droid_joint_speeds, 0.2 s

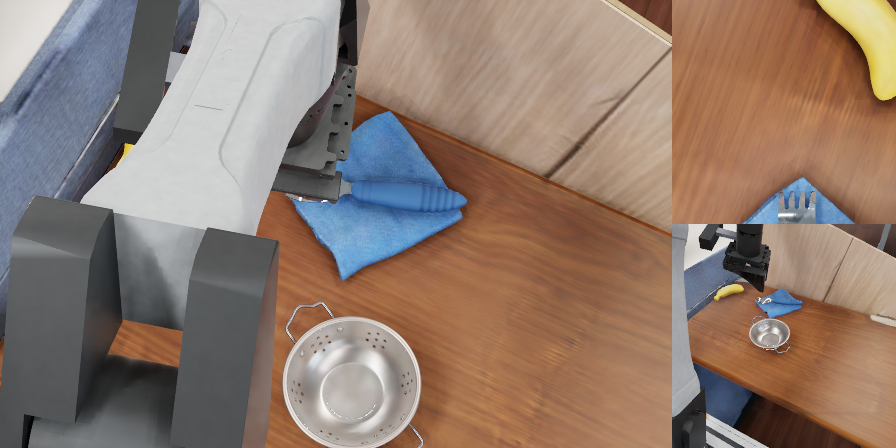R joints 17 114 94 -60 -13 -95, 408 124 88, 9 27 -96, 91 37 19, 44. Camera 45 -93 779, 41 23 -88, 49 -87 0

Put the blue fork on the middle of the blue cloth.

[-0.01, -0.12, -0.07, -0.01, -0.01, -0.01, 0.41]
